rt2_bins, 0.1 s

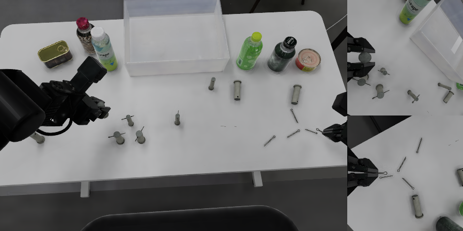R 407 -448 61, 22 27 -94, 86 -51 5, 3. L 456 211 128, 34 -32 -88, -72 -70 -2, 20. Camera 143 11 846, 38 0 -93, 1 -100 0

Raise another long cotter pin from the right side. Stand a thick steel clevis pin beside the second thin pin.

0 128 140 130 129 122 137 255 122 106 129 127 126 149 255
